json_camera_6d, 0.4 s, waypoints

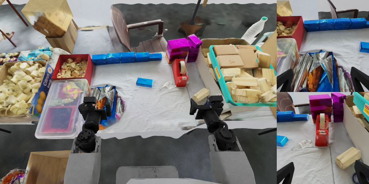R 305 41 663, -3 -64 77, 100 -3 1, 89. L -195 45 663, -4 -65 76, 100 -2 3, 89. Base. Head 0 60. Camera 802, -1 -49 -87
{"right": {"position": [0.305, 0.041, 0.663], "rotation": [-0.013, -0.765, -0.644, 1.000, -0.027, 0.012], "gripper": 0.089}, "left": {"position": [-0.195, 0.045, 0.663], "rotation": [0.005, -0.762, -0.648, 0.999, -0.021, 0.033], "gripper": 0.089}, "base": [0.000, 0.000, 0.000], "head": [0.000, 1.055]}

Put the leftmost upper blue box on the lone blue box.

{"right": {"position": [0.305, 0.041, 0.663], "rotation": [-0.013, -0.765, -0.644, 1.000, -0.027, 0.012], "gripper": 0.089}, "left": {"position": [-0.195, 0.045, 0.663], "rotation": [0.005, -0.762, -0.647, 0.999, -0.022, 0.033], "gripper": 0.089}, "base": [0.020, 0.000, 0.001], "head": [0.000, 1.056]}
